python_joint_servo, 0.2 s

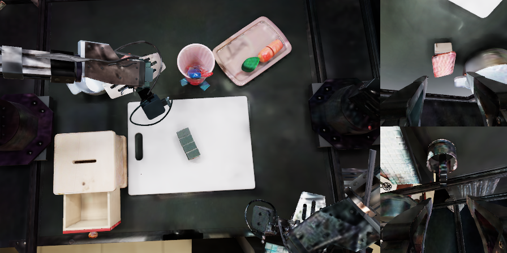R joints 43 10 17 26 81 49, -283 -299 123, -12 -49 -86, 97 -24 0, 47. L joints 6 16 16 27 72 56, 132 127 80, 37 21 -90, -49 87 1, 51. Camera -134 -23 712, 17 0 -99, -5 -100 -1
right.servo_j([0.750, 0.175, 0.302, 0.446, 1.411, 0.852])
right.gripper.move(0.047)
left.servo_j([0.101, 0.274, 0.272, 0.465, 1.263, 0.977])
left.gripper.move(0.051)

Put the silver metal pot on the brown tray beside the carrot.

right.servo_j([0.782, 0.191, 0.274, 0.448, 1.425, 0.885])
left.servo_j([0.099, 0.277, 0.275, 0.464, 1.264, 0.980])
left.gripper.move(0.052)
